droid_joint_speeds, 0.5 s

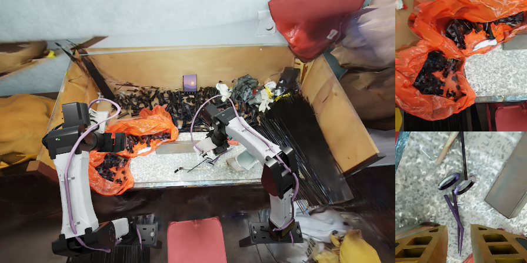R joints 35 116 104 -74 -8 -87, 319 -50 128, -2 14 -99, 86 52 5, 17. L joints 12 76 98 -84 5 12, 269 338 309, 46 1 -89, -1 -100 -2, 94. Camera -88 29 972, 51 -1 -86, -2 -100 0

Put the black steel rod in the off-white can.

[-0.02, 0.18, 0.13, -0.03, -0.15, -0.06, 0.78, 0.00, 0.00, 0.00, 0.00, 0.00, 0.00, 0.00]
